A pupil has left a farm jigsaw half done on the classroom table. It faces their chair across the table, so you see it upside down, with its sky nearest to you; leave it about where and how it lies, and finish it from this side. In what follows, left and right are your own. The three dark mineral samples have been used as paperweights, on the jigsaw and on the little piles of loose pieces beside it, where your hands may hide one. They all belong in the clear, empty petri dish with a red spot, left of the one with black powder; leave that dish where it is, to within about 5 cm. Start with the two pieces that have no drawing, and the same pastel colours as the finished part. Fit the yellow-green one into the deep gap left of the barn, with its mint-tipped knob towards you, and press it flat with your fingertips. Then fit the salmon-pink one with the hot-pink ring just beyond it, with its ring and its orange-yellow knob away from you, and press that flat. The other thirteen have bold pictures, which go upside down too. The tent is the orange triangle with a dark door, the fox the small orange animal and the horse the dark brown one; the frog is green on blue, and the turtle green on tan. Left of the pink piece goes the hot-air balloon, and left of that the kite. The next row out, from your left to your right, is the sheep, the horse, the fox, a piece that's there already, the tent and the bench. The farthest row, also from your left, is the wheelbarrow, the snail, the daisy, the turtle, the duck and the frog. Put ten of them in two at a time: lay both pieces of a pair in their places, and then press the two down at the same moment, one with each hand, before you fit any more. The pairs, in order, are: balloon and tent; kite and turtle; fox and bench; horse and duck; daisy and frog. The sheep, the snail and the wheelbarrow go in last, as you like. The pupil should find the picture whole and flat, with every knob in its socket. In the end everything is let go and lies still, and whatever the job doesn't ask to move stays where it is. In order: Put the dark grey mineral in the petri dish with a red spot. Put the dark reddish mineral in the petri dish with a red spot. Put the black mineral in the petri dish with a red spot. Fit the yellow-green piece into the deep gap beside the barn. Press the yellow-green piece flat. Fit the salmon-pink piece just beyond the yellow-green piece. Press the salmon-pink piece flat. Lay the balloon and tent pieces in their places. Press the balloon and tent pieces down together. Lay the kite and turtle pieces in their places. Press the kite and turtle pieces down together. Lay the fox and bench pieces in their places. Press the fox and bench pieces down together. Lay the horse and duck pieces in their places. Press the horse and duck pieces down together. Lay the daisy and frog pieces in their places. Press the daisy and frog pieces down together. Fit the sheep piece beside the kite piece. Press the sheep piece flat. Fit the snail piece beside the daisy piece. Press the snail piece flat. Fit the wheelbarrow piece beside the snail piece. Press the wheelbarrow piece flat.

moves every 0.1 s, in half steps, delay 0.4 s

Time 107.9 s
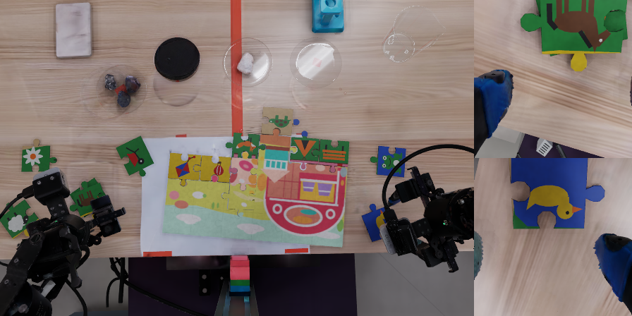C583 R567706245472596491466499594063e590615214 L433707249489597522594502535065e422629191

hold
hold
R500510500 L503508505
R500520500 L505516507501498498500
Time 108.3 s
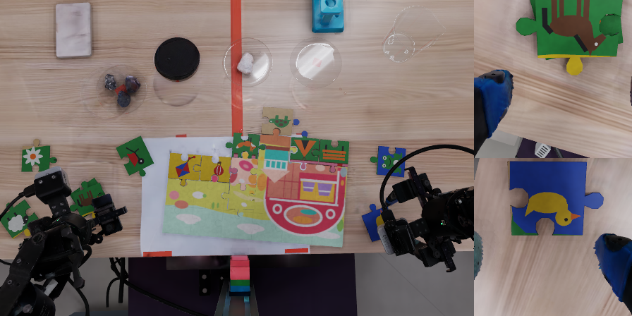C583 R566706245472595490465499594063e590615216 L434707250489597523594502534065e423631191

R494530501497502500500 L504522511
R494534501 L506526512
R495526503 L504522511e526524503
R498518503 L504516511e526522500
R498508503 L505508507
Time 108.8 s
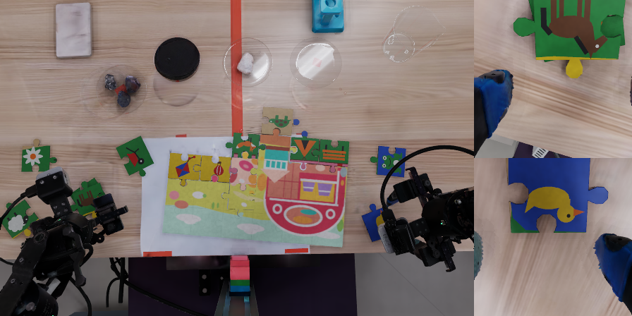C583 R567709245473596491467500594063e590617216 L434709250490597522593502536065e425632191

R496504499e501496508 L502502504
R497504498e501496508 L499498504
R497504498 L499498504
R497504498
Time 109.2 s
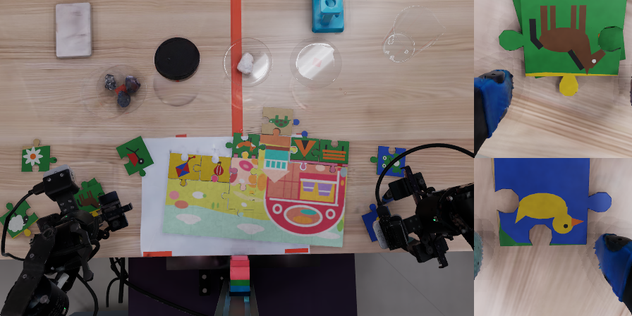C583 R566713246472595490468501595063e588620218 L435713251490597523594501535065e428635192

R498504496
R497504498
R497504498
R497504498
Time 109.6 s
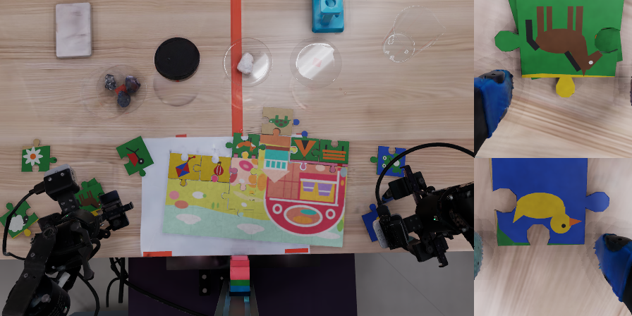C583 R566713246472595490467500595063e588620219 L435714251490597523594501535065e429636192

R497504498500498500495 L500500500498500499495
R497504498500498500495 L500500500498500499495
R497504495500498500492 L500500500500500500492
R497504495500498500492 L500500500500500500492
R498504496500500500492 L500500500500500500492
R497502498500500500492 L500500497500500500492
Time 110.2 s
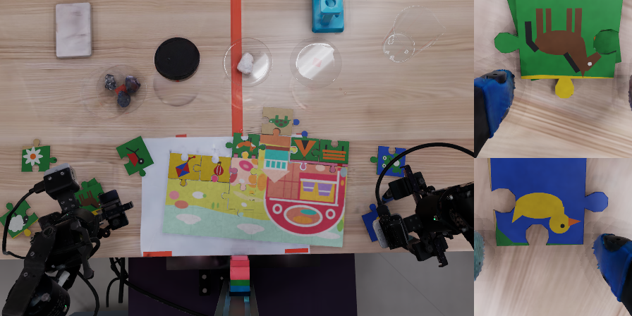C583 R566713247472595490467500595061e588620219 L435713252490597523594501535062e429636192

R497502498500498500492 L500500500500500500492
R498504496500498500492 L500500500500500500495
R498502496500498500495 L500500500500500500495
R497502498500498500495 L500500500500500500506
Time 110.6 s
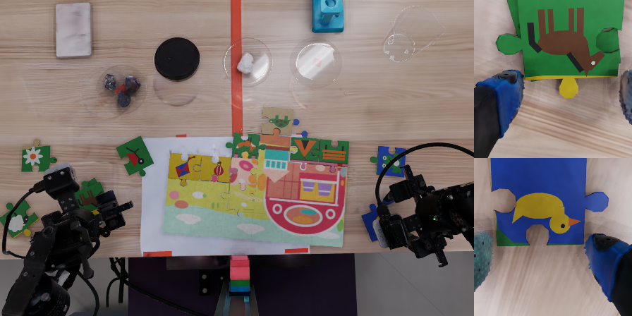C583 R566713247471595490467500595051e588620219 L435713252490597523593501535053e429636192

R496480499500502500506 L500488500
R494458501500504500500 L501478498
R479452517500534500500 L518466506500506500500
R466460537502560501500 L534464512500510500500
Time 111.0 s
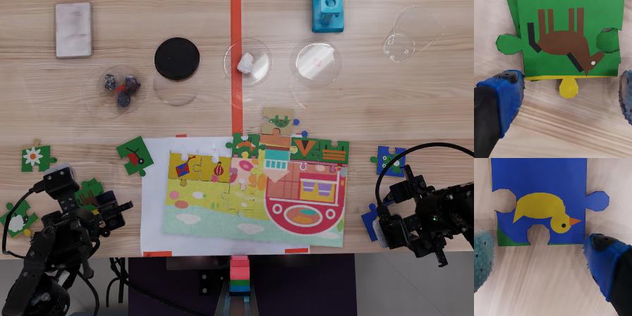C583 R566713247471595490468500595050e588619219 L435713252490597523593501535052e428636192

R451476540501570506500 L560472524501516498500e520520510
R452490541500574503500 L575482534501522498500e535534520
R450496544500576503500e492518501 L596492540502520494500
R447494545500574503500e486522504 L599494542504522495500
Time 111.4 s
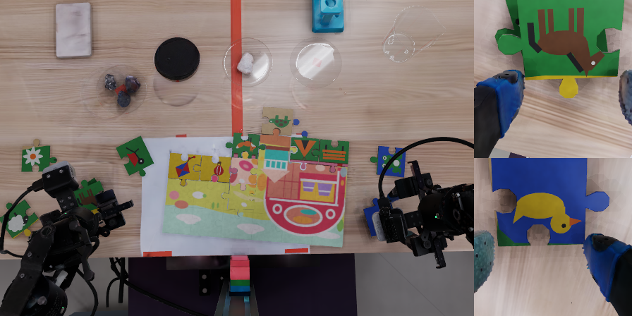C583 R564707249472596496484500599050e590617217 L437709252491597522594501534052e428635192

R451494546502572501500 L595494544504522495500
R446492549502574504500 L591496543502522497500e558536536
R450494544500576503500 L591496543502522497500e568536533
R450494547502576504500 L600498538501520493500
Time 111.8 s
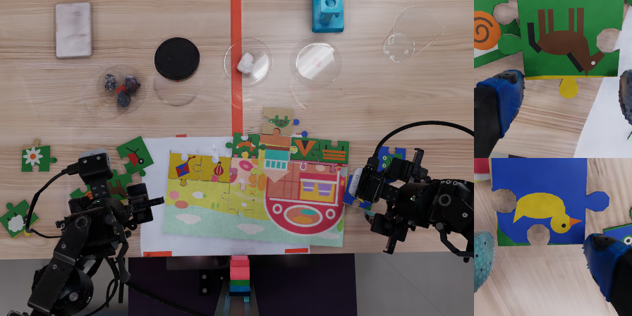C583 R556706257474596512539499592050e588620215 L451707257493597523598502520052e433640196

R450494547503576505500 L593498537501520496500
R453494547502576504500 L584498538502518497500
R455496548502570504500 L572500538502516497500e558512533
R461498553503564502500e418552514 L562504534501514498500e555510530
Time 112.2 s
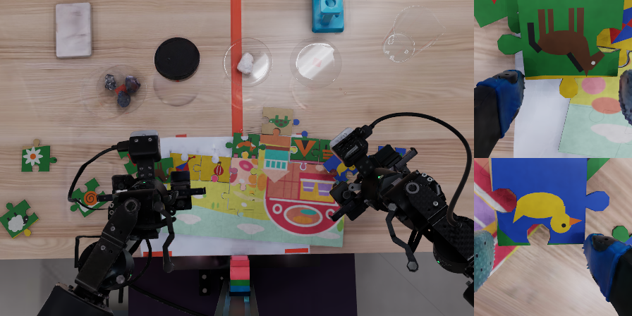C583 R546706267485596525582498557050e582629216 L467707264497597524600502505052e442646203

R468510551503546500500e418542514 L550512527500506497500
R471522543502534501500 L537516527
R488522531501518498500 L524516524
R499514530504506498500 L518512519
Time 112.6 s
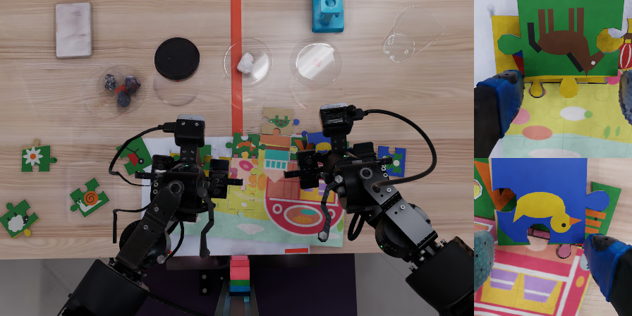C583 R536706275498595530600500508050e569639219 L482707270501597525600501492052e451649211

R505506519e480506500 L511506511
R507498513e487506494 L508500506
R505498504 L505498504
R504500501 L504498501
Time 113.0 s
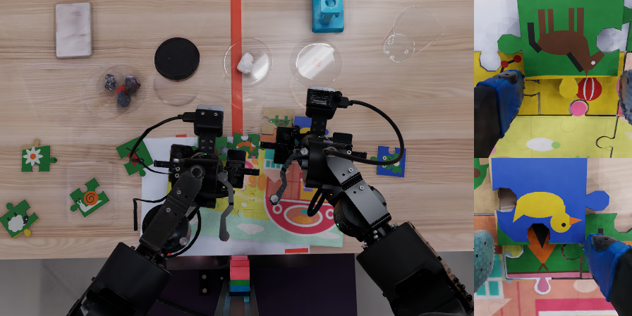C583 R530710281503596529599500488050e557645222 L487711274501597524600501490052e457649215

R506500502 L504500501
R505498504
R504498501
hold
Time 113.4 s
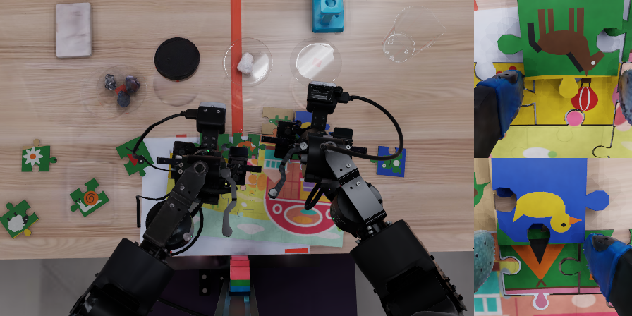C583 R530710283504595530599500488050e554646222 L488711275501597524600501490052e458649216

hold
hold
hold
R498506506 L503506505500506497500
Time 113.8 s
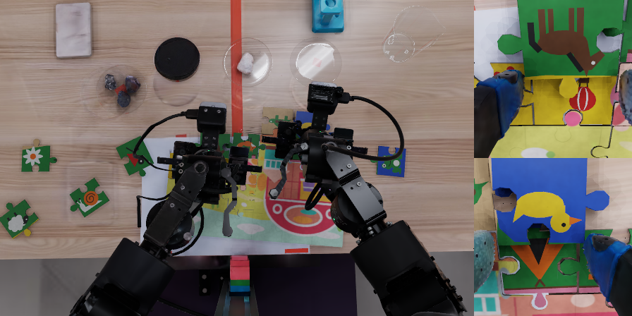C583 R530710283504595530599500488050e554646222 L488711275502597524600501490052e458649216

R494514511499502502500 L506510512500510497500
R494510508 L500506510
R495500509 L498502506
R498498506
R498498506
R496498505
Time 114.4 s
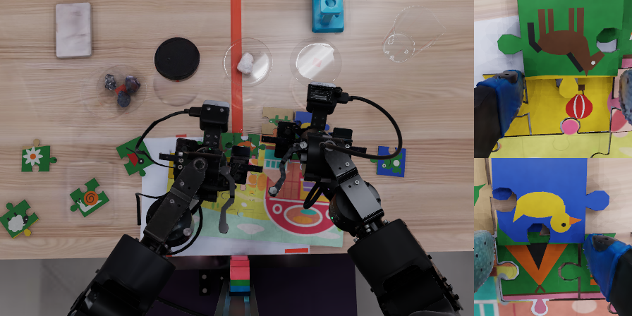C583 R530712283504596529599500487050e553646222 L489713276504597524599499486052e458649217

R496498505
R498498503
hold
hold
hold
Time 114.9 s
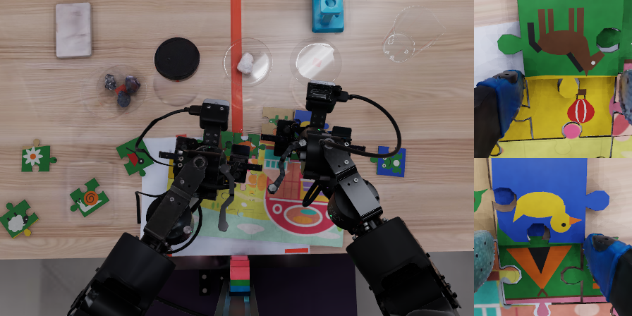C583 R530712284504596529599500487050e553646223 L489713277504597524599499486052e458649218

R499500502
R499502502500498500500
hold
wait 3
R500500500500500500514 L500500500500500500514
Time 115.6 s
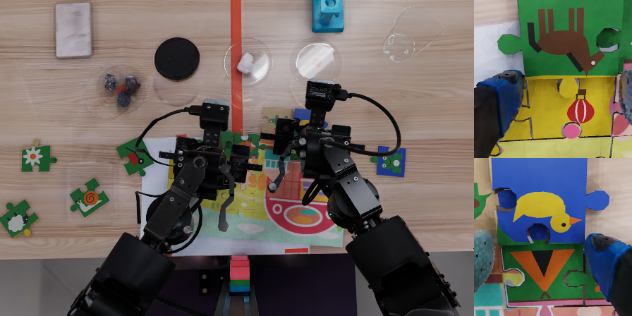C583 R530712284504595530599500487050e553646223 L489713277504597524599499486052e458649218

R500500500500500500509 L500500500500500500509
hold
hold
hold
hold
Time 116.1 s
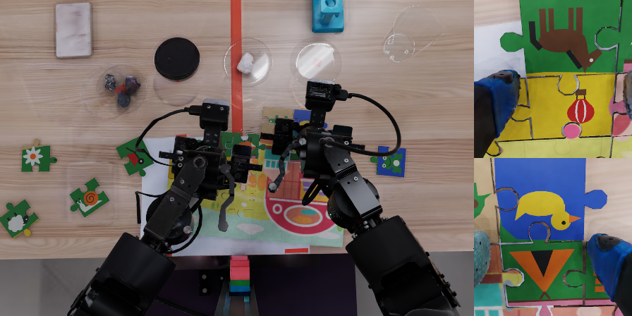C583 R530712284504595530599500487057e553646223 L489713277504597524599499486060e458649218

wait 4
R500496503500500500493 L500496503500500500493
R501494508500500500493 L502492507500500500493
R503494515503498500480 L502492514502498501479
R504498518503498500483 L504494518502498501482
R505502519501500498475e481502505 L502498520502498501474
R503500522503500500483e478502506 L501498521503496500482e497494523
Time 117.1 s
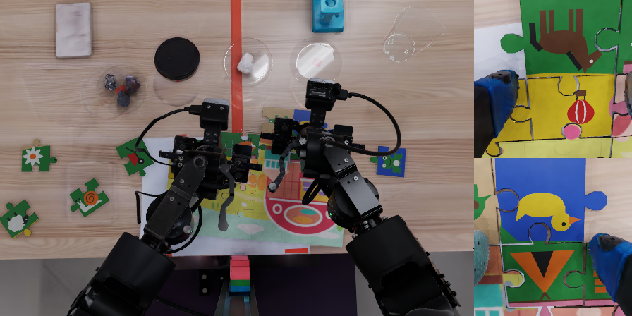C583 R530711285504595530599500487055e552646224 L489712277504597524599499486057e459649218

R502500520503500500481 L501498521504496501479e496494522
R508502516502500497488 L494500521505500504487
R506500515501500498491 L493500515502498504491
R504498511 L495500509
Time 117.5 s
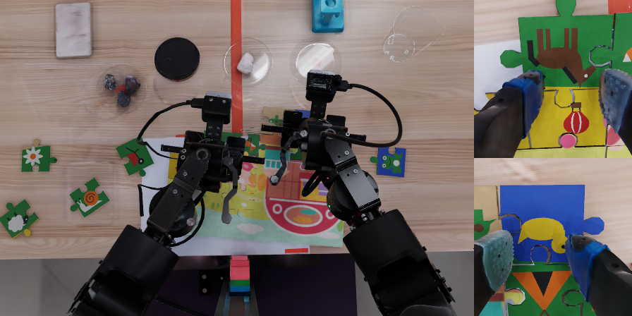C583 R530711289503595532599501489026e551646225 L490712280504597525599499487026e460649221

R504504498498500499500 L497506498497500500500
R504512485494500498500 L494512488493500502500
R507522472490502497500 L490520477489498504500
R507526465487502497500 L487524472488498506500
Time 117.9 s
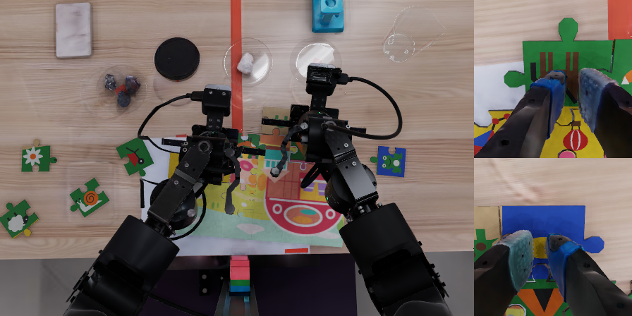C583 R530711291503594533599500489006e549646227 L490712283503596527599500488005e459648223

R505520471488500499500 L492516478492500504500
R504516478491500498500 L490514480493500502500
R506516477491502498500 L492514481493500502500
R506516477491502498500 L493514479493500502500
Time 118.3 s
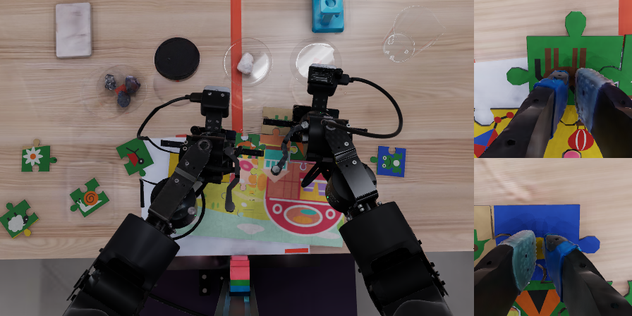C583 R531713291504595531599499489004e549646227 L489713282502597524599501489004e460648224

R504516478493500499500 L493514479493500502500
R504516478493500499500 L493514479493500502500
R506516477491500498500 L493514479493500502500
R504516478491500498500 L493514479493500502500
R503508487496500499500 L498498496500500500500
R502500497500500500500 L506482512507500498500
R498480509504500501500 L473462509507480498506
R495460519509500502500 L438446505506460499506
R526456500507504501510 L391466490500438503512
R558464475501508498510 L366488479496426502510
R579482455497512498519e536504444 L355500470494422501515
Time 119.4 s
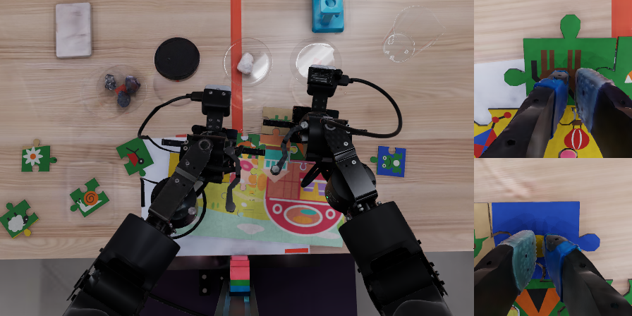C583 R531712290504595530599500489004e550646227 L490711283502597525600500491005e459648223

R581492452497514500514e527502440 L359502468494420501511e521508458
R581498452497514500520 L364502469496420499515e547508473
R584498451497514498514 L382504466496418492511
R577498454497512498518 L382500469496420492515
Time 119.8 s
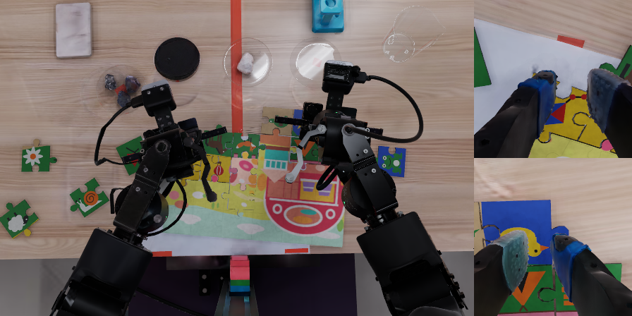C583 R538704290505594534599500486016e555645223 L469705282492597524594500534020e454649218

R573498456497510500512 L379498473497420495510
R565500462498510499515 L386496484499424494513e524484573
R560502466498510499510e512492466 L401496491503430492509
R543508475497506500510 L426502503505446494509
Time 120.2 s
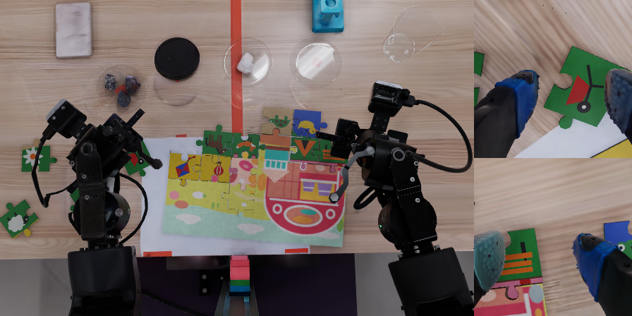C583 R553703281508594532597500476041e561644213 L440705276480597513561501580039e459649215

R536514480498506499506 L438508507502458497505e487470571
R519516489 L464508510501476498500
R511516493 L492506517502492497500
R502510497 L498502509
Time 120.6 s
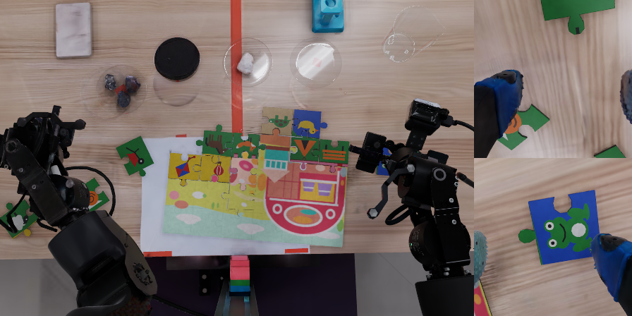C583 R565703274509595531596500471060e566642206 L417705270479598501515502599055e462647226

Le505496509
L492498497e505496507
hold
hold
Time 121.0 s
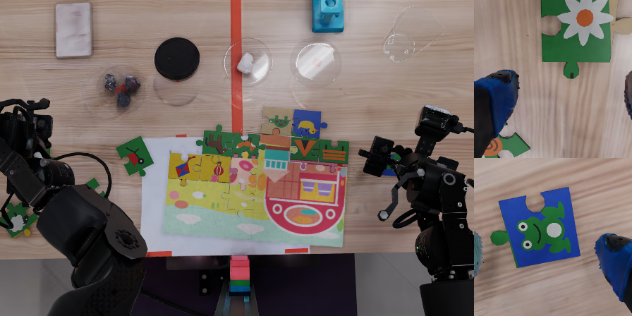C583 R569706273511595530595499469064e566642205 L412707272480598498501502600058e461643235

hold
hold
R500512503500502500500 L499510502
R499522504 L499520502
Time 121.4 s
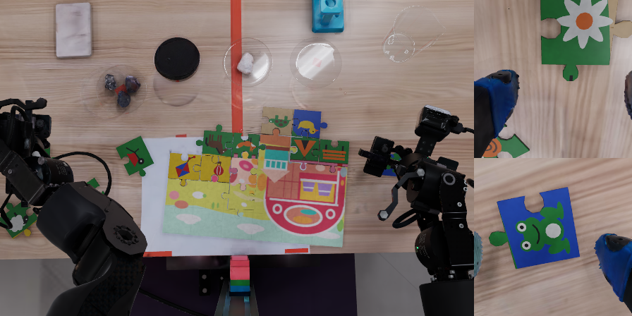C583 R569706273511595530595499468064e566642205 L411707272480598498500502600058e461643236

R498530506497504500500 L502528504
R497536508 L496528505
R497528508 L498522506e497488520
R498518503 L498514506e501486521
R500506503 L503504510
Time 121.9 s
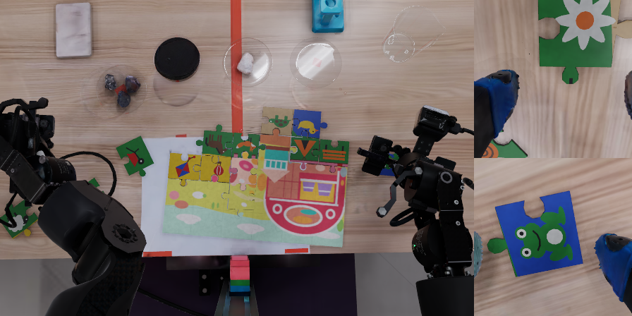C583 R569709273511595530594500467064e564643206 L411710272480598498500502600058e461642236

R500504500 L505502507
R500504497
R498504496
R498504496
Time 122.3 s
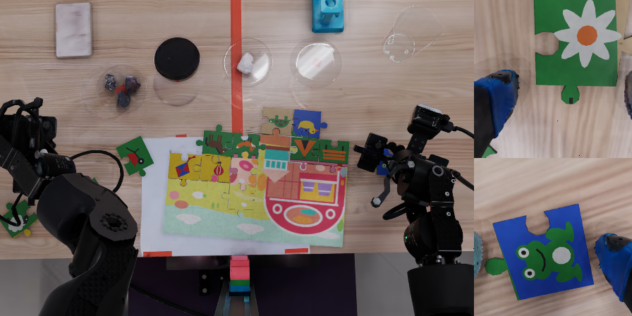C583 R568713275511595530594500466064e562644209 L411714272480598498500502600058e459641239

R498504496
R498504496
R499504494
R498504496497500500495 L500502500502500501495
R498504496497500500495 L500502500502500501495
R499504494498500499492 L502500501500500500492
R499502494500500500492 L503500500501500498492
R499502494499500502492 L502500501501500498492
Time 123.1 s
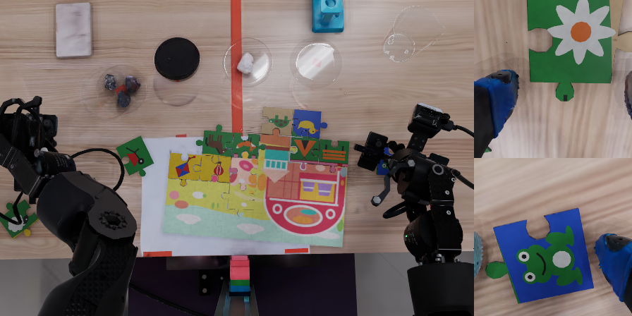C583 R569713275511595530594500466063e562644209 L411714273480598498500502600058e459640240

R499502494497500500492 L503500500501500498492
R501502496498500499492 L501500498500500500492
R501502496497500500495 L501502498500500500495
R499502494499500502495 L501500498500498500495
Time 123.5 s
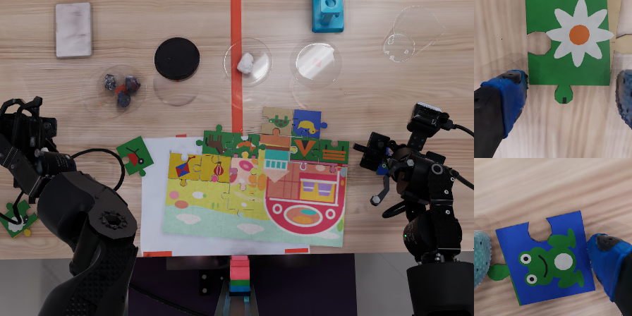C583 R568713276511595530594500466053e562644210 L410714273479598499500502600048e460640240

R501486496499500502506 L506480499500502500506
R500468497 L510460500500506500500
R489454507501480498500 L542456505499532504500
R480442522507460498500 L580462512500556503500
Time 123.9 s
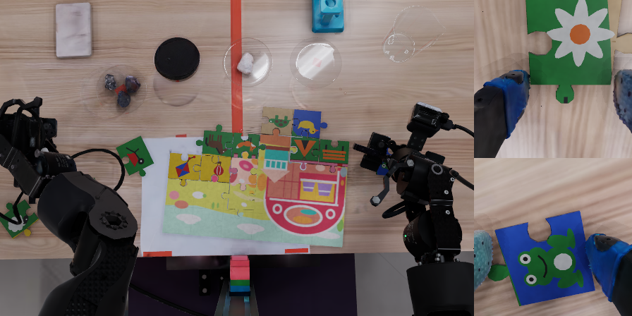C583 R568713276511595530594500466052e563644209 L411714273479598499500501600046e460641239

R471462523506444499500 L617486510498570499500
R467482522506436499500 L622500504498576503500
R464492523504436501500 L615508489495580506500
R466490527506436499500 L613510489493578505500
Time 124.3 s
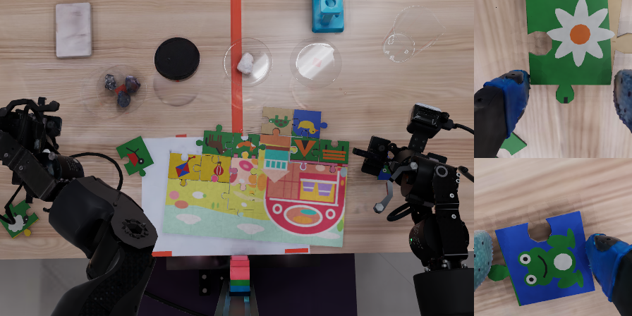C583 R567708274508596528597499475052e565643208 L417707275480598503515500599046e465642236

R468490528506436499500 L612506497496576505500
R468490528506436499500 L616502505498576503500
R468490528506436499500 L619502507499576502500
R468490528506436499500 L619500510499576502500
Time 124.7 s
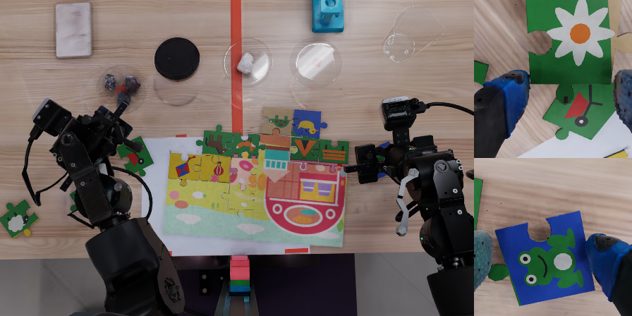C583 R559706276494596528598500521052e570640210 L442705278485598513564500577046e471647221

R468492528504438501500 L622502510500566503500
R468492528506438502500 L625500512500554503500e492496529
R469494529506444502500 L612500519500538503500
R468498528504450501500e514462570 L593500527503528505500
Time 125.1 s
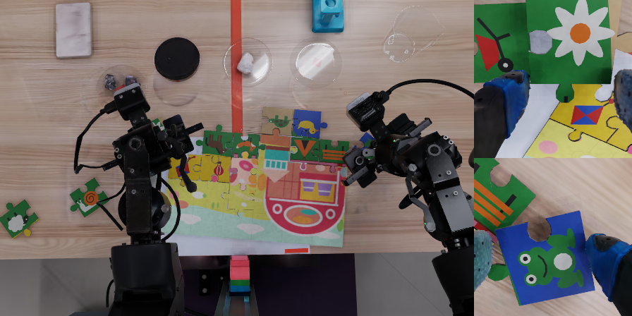C583 R552706278482596522577500563052e572638217 L467706280493598518595501533046e471648216

R472506532503466500500 L566510536506516505500
R482514536503478500500 L545516543506512505500
R483514535504488501500 L516514541505506507500
R485510526 L498508539507502508500
